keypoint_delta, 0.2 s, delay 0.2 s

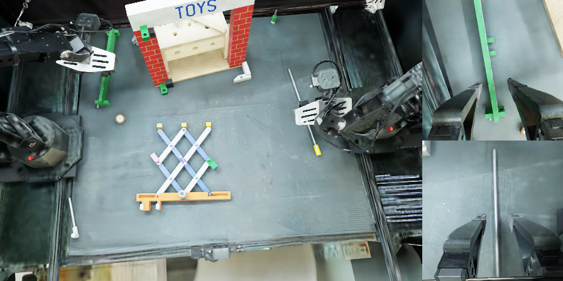R 269 774 377, -14 72 68, 98 0 21, 29. L -331 745 467, 3 94 33, 99 2 -13, 34. Camera 818, -1 95 32, 100 1 0

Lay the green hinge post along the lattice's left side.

R500500500500500500500500500 L498504518499499506489499498
